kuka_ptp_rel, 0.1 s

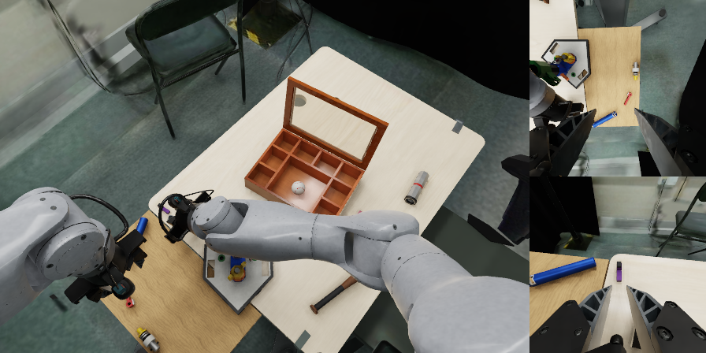R joints -57 -70 23 -69 56 22 -20, 517 9 34, 64 33 -70, 45 -89 -1, 20. L joints -11 -45 27 -111 2 -8 -67, 356 131 219, 1 -3 -100, -32 95 -3, 56. Camera 91 -19 902, 41 -23 -88, -48 -88 0

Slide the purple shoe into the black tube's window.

R: PTP_REL {A1 -0.02, A2 -0.08, A3 -0.03, A4 0.08, A5 -0.02, A6 -0.04, A7 -0.02}
R: GRIP(19.2)
L: PTP_REL {A1 -0.02, A2 0.04, A3 0.07, A4 -0.01, A5 0.05, A6 -0.01, A7 0.08}
L: GRIP(57.4)
